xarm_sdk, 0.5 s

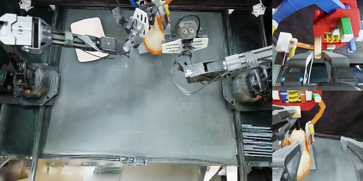R 161 -132 268, 97 6 -22, 9 -99 13, 69. L 247 -51 267, 87 -50 0, 1 0 100, 14. Camera -284 22 937, 28 0 -96, 2 -100 1
right.set_servo_cartesian([160.7, -131.6, 268.4, 149.8, -75.1, 34.8])
right.set_gripper_position(844)
left.set_servo_cartesian([246.6, -50.6, 267.1, 90.2, 0.4, 60.2])
left.set_gripper_position(171)

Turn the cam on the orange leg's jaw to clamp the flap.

right.set_servo_cartesian([148.6, -99.2, 224.1, 34.1, -79.6, 154.8])
right.set_gripper_position(850)
left.set_servo_cartesian([244.6, -51.7, 265.3, 90.3, 0.3, 60.0])
left.set_gripper_position(0)
